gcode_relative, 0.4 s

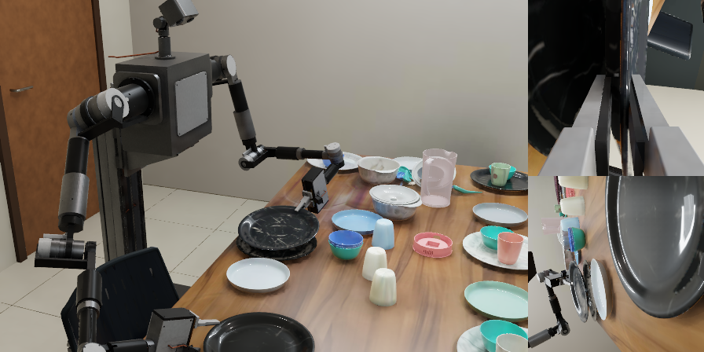R 451 -676 102, 43 83 -35, -16 -30 -94, 82. L 418 146 85, -27 -90 -35, -10 -33 94, 6. Camera 946 -1679 907, -32 88 -34, 94 34 0

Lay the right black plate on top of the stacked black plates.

T1 G91 G1 X-0.3 Y0.2 Z-4.8 A0.5 B0.3 C0.1 S81.7
T2 G91 G1 X-1.0 Y-1.5 Z-4.3 A0.1 B0.0 C-0.2 S0.5
